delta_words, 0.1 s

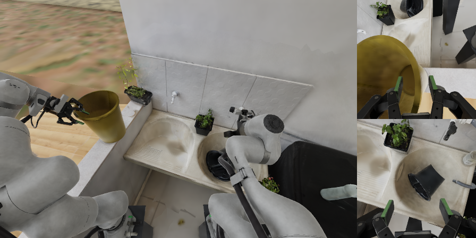R 319 675 464, 0 89 46, 100 0 0, 91. L -498 576 507, 61 78 12, -21 30 -93, 55. Camera 1072, 0 75 66, 100 0 0

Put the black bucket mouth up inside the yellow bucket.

L left 10 up 36 near 3 tipnear 1 open 1
